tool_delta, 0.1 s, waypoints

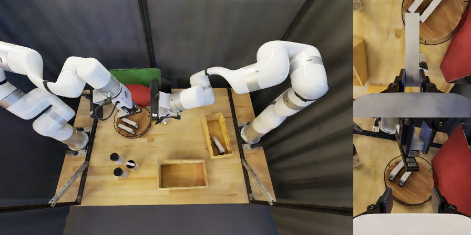R -128 714 379, -71 69 16, -1 -23 97, 59. L -208 681 376, 25 97 4, -23 1 97, 21. Camera 1002, 0 90 43, 100 0 0

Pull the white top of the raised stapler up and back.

R495506506501499507499 L505507505490502522479
